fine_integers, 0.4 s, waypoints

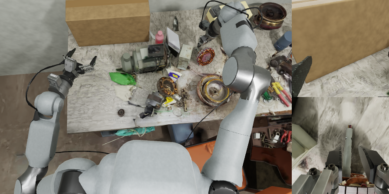R 690 -235 64, 8 15 -99, 58 -81 -7, 27. L 538 319 182, 92 -28 -26, -29 -96 0, 100. Camera 57 22 1093, 30 1 -95, 8 -100 2
68986,-23477,6410,-28800,-9129,-1810,2711,53767,31904,18241,23317,-3469,17876,10040

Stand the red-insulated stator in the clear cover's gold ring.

69077,-23334,1189,-28759,-9084,-1455,2506,53767,31904,18241,23317,-3469,17876,10040
